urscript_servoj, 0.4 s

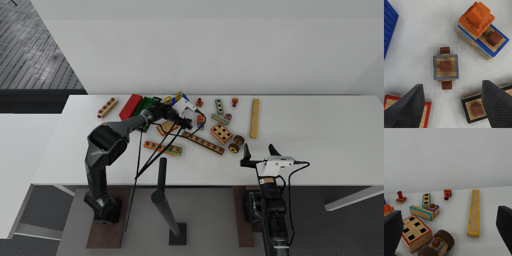R joints 1 -1 0 0 10 2, 182 -297 197, 100 1 -8, 0 -100 -4, 92. L joints -34 113 -81 -13 33 14, 389 0 75, 35 -35 -87, -67 -74 2, 55. Camera -175 -37 889, 54 0 -84, 0 -100 0
servoj([0.0182, -0.0168, 0.0006, -0.0053, 0.1709, 0.0288]) # right
rq_move(0) # right
servoj([-0.5924, 1.9689, -1.4158, -0.2201, 0.5692, 0.2468]) # left
rq_move(102) # left

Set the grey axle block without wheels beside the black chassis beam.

servoj([-0.5771, 1.9661, -1.4102, -0.2192, 0.5923, 0.2592]) # left
rq_move(100) # left
